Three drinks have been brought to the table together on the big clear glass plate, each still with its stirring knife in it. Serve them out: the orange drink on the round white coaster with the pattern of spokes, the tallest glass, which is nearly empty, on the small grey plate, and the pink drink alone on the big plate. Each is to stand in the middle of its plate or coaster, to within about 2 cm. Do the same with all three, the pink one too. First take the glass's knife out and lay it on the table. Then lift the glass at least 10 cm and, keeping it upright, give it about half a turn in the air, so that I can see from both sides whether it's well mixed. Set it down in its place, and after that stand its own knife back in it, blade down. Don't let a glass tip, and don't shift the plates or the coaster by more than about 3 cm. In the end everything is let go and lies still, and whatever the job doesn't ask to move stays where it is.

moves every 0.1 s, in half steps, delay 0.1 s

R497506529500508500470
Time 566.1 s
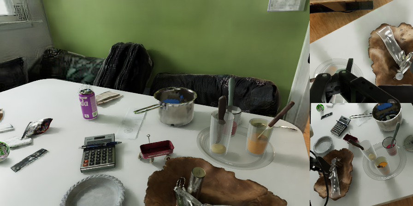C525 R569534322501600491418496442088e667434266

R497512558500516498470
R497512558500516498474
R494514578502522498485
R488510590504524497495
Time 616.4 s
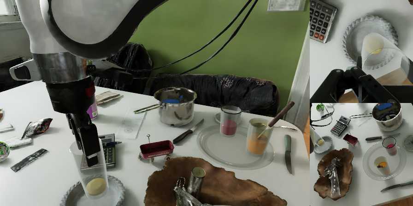C525 R464573333502600500555499417064e578474321

R481542497
R481536497
R481534495
R481534495
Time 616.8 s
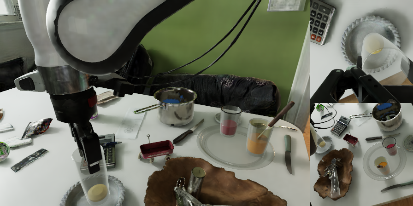C525 R464577333502600500555499417064e578476322

R481528495
R483526497
R483524497
R483522497
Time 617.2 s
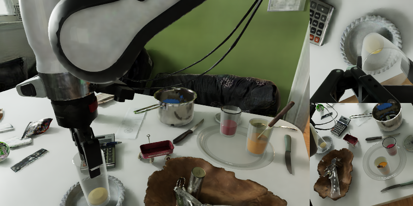C525 R464579333502600500556499417064e577477322

R483522497
R483520497
R483520497
R483518497
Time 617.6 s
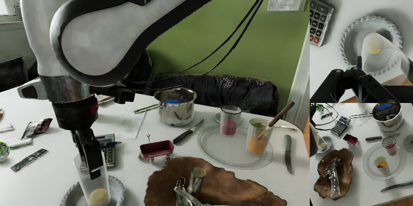C525 R464580333502600500556499417064e577477322

R483516497
R483516495499500504524
R481514495499500504524
R483514497499500504524
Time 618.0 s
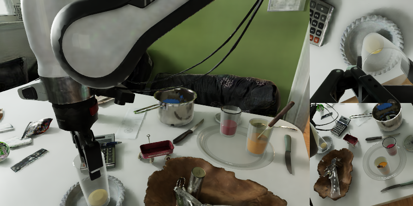C525 R463581332501600500556499417072e577478322

R487510498500500502516
R492508500500500502507
R494506499
R496502499
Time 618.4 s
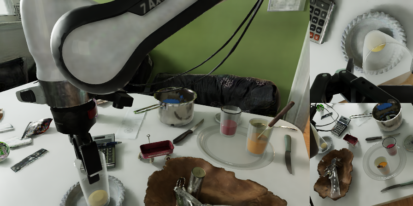C525 R462582332500600500556500417088e576479322

hold
hold
hold
hold
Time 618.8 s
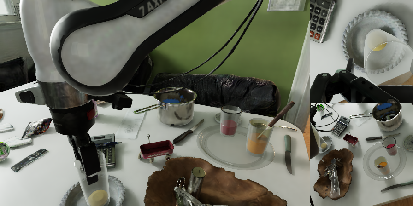C525 R461582332500600500556500417088e576479322

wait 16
R502474502
R502448502
R508420511
R516398517
R538412538501496496500
R557436552501494494500
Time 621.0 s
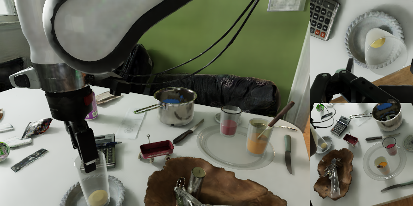C525 R462571334500600502555501417088e578475322

R573462562500492492500
R563482545499492494500
R567494544499492494500
R570498546499490494500
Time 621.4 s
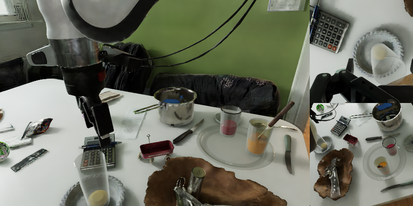C525 R470567344504600504556501417088e583469325

R575500553499490494500
R561498543500492498500
R562500549500492498470
R563504551502490498470
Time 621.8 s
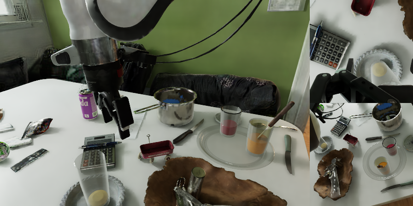C525 R479568352508600505558499418084e587466328

R566508561504490497474
R554506551504490499485
R555508555504490499495
R558510560506490499500
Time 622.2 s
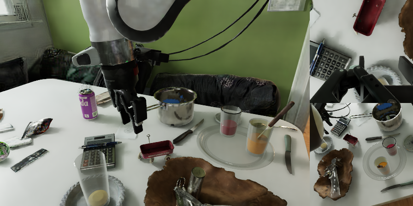C525 R487570359511599505560498420058e590463330

R564512569506488499500
R554510557506490501500
R554512559506490501500
R556514561506490499500
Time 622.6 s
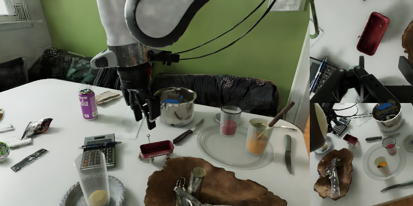C525 R495573368513599508561498421058e593462332

R562516568506488499500
R549512556506490499500
R552516559506490499500
R552520561506490499500
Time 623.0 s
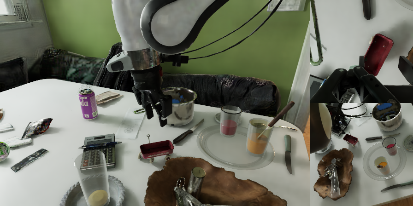C525 R503577377516598510563498423058e595461334

R557524566506488499500
R547518554504490499500
R547524556504490499500
R545530557506490499500
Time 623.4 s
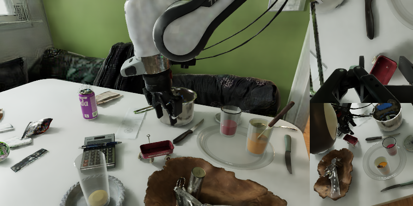C525 R510581385518597513565498424058e597461336

R546536559506490501500
R535532546504490501500
R527534538502490502500
R518534531502492502500
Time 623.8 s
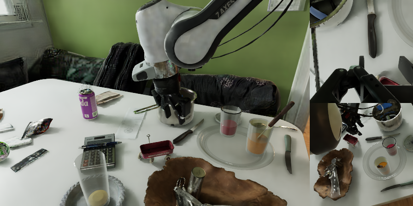C525 R517586392520597516567498426058e598462338

R513536528502492502500
R509534527500492502500
R507530525501492504500
R504526522501494504500
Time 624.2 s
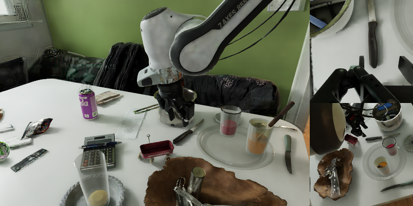C525 R520590394521596517568498427058e598463339

R501524518501494504500
R501522516499494504500
R499524514499494504500
R499522516499494506500
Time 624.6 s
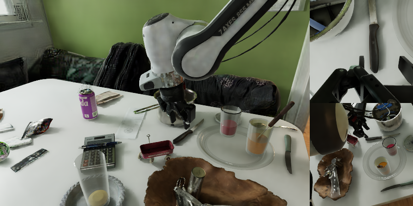C525 R521593395521596517568498427058e598464340

R497518515501494506500
R497512515501494504500
R496508513501496504500
R496506511499496504500
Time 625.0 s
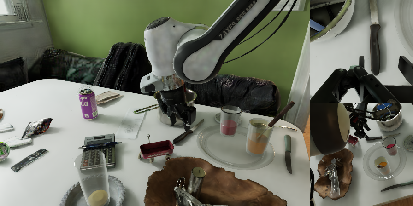C525 R521594395521596518569498427058e597465340

R496504511499496504500
R496504511499496504500
R496504509
R497504505
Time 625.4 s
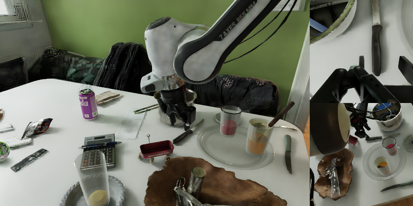C525 R521595397520596518570499428058e597465341

hold
hold
hold
hold
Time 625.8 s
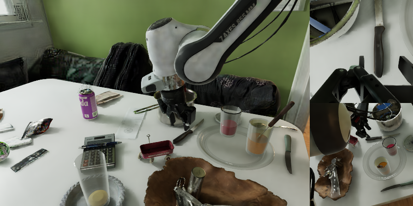C525 R521595397519596518570500429058e597465341

hold
hold
hold
hold
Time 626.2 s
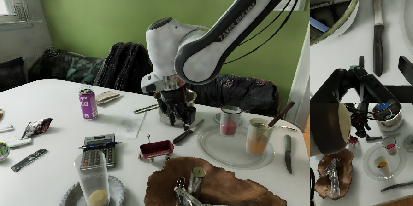C525 R521595397519597517570499429058e597466341

hold
R497512493502496500500
R491524485502492500500
R496540489502492500500
R501548494502494500500
R507546503504496499500
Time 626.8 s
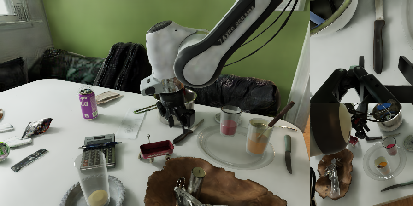C525 R519599395518597516571499430058e596467341

R508540511504496497486
R508532513506496497486
R505526513506496499490
R500518512506496499500
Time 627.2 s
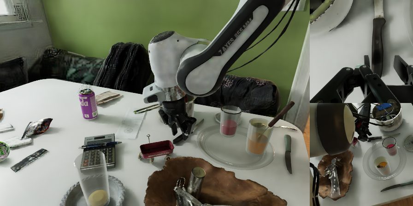C525 R521604395518597515571498430044e596470342

R498514513506496499500
R498512513508496499500
R498512513508496499500
R498512513507496497500
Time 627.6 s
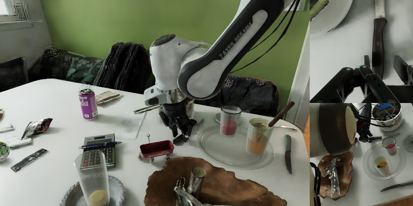C525 R521606395517597516572498430044e595471343

R498512513506498497500
R498512511506498497500
R498512513506498499500
R498512511506498499500
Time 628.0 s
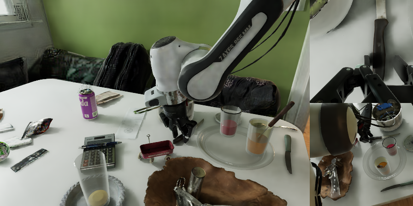C525 R522607395518597515572498430044e595471343

R498510511508496499500
R498510511508496499500
R498510511506498497460
R500510508506498497460
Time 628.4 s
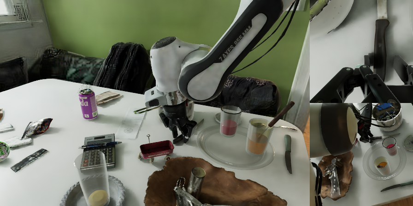C525 R521607396517597516572499431040e595471343

R500510508506498497460
R503512504506498497470
R506506499504500497480
R506506499504500497481
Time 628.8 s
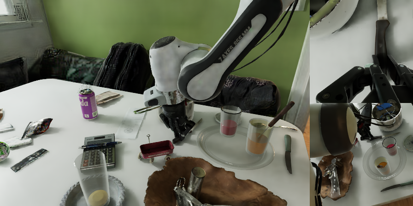C525 R521607397517597518573500432019e595472343

R506506499502502498481
R506506499
R506506499
R506506499
R506506499
R506506497
R506506499
R506506499
R506506499
R506506499
R506506497
R506506499
R506506499
R506478497
R505450493
R492408479498502500490
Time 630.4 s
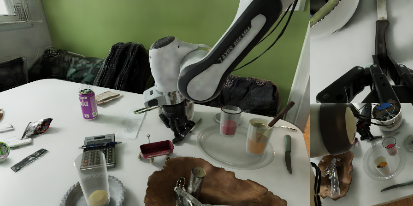C525 R520606397517597518573500432019e595470342

R481370463494504503490
R473342442482504514490
R486370446484502511490
R495372442475502517490
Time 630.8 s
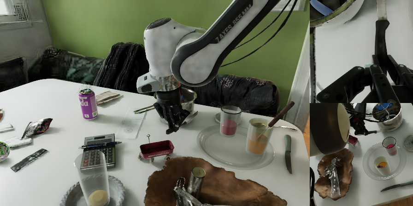C525 R513590393511598515572502431019e598464340

R496374438470502522490
R489366429462502527490
R480354424461502530490
R477348419461502532490
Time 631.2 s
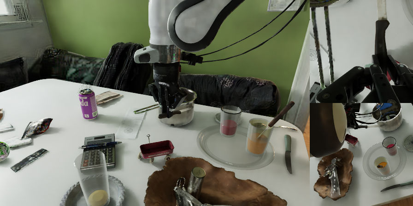C525 R507573386497600499570502429019e605456338

R471350412461500532490
R468356406463500531490
R465362403463498531490
R461368400463498531490
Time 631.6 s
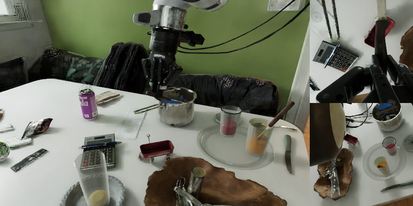C525 R498552376477596481569502427019e613449336

R456376396464498533490
R452382395464500533490
R455402401467498529490
R460422408472498526490
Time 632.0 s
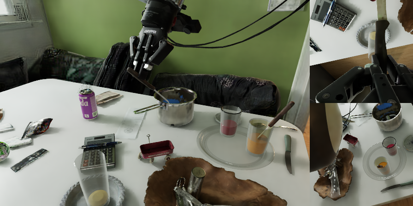C525 R488535363460585464568501426019e616446335

R462434416476498523490
R476454435483498517490
R470462438483500517490
R461466434481500520490
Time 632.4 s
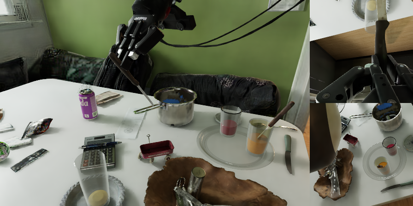C525 R481528353453576456568499426019e617446334

R449466424478500524490
R460474438483500519490
R458480437482500522490
R453484434480500522490
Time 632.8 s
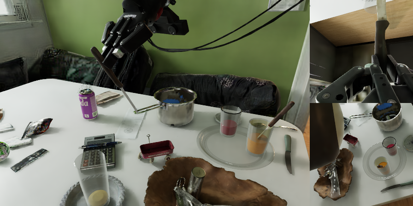C525 R474525344445567450567499426019e616447336

R447486426478500524490
R458488441483500519490
R461488446485500517490
R464488452487500517490
